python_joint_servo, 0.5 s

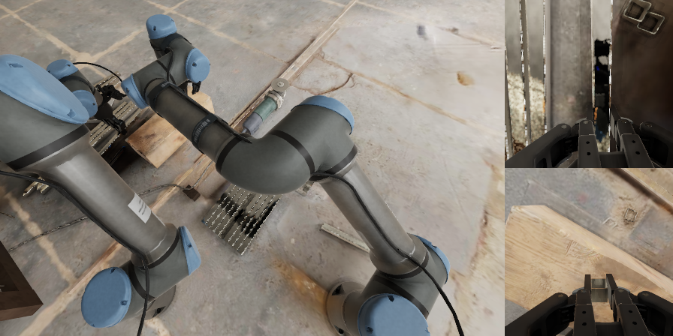R joints -39 -147 -36 -81 95 141, 634 311 128, 0 14 -99, -100 0 0, 19. L joints -51 -122 -93 -54 90 59, 581 615 27, 0 0 -100, -34 -94 0, 20. Camera 77 -38 734, 45 8 -89, 8 -100 -5
right.servo_j([-0.676, -2.559, -0.627, -1.412, 1.657, 2.454])
right.gripper.move(0.019)
left.servo_j([-0.883, -2.134, -1.629, -0.942, 1.570, 1.024])
left.gripper.move(0.020)

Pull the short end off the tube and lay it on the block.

right.servo_j([-0.674, -2.561, -0.652, -1.386, 1.655, 2.461])
right.gripper.move(0.000)
left.servo_j([-0.883, -2.148, -1.638, -0.925, 1.569, 1.023])
left.gripper.move(0.000)
